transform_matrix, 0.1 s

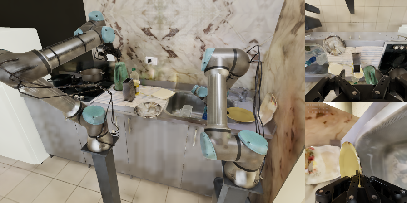R 571 -379 17, -11 -86 -50, 5 50 -87, 5. L 376 452 412, 44 2 -90, -1 100 2, 87. Camera -630 -124 705, 84 25 -48, 28 -96 0
right matrix: -0.993 0.055 -0.106 0.571 0.119 0.497 -0.860 -0.379 0.006 -0.866 -0.500 0.017; gripper: 0.005
left matrix: -0.896 -0.008 0.443 0.376 0.001 1.000 0.021 0.452 -0.444 0.019 -0.896 0.412; gripper: 0.087

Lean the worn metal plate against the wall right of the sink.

right matrix: -0.993 0.060 -0.102 0.571 0.119 0.543 -0.831 -0.378 0.006 -0.837 -0.547 0.030; gripper: 0.000
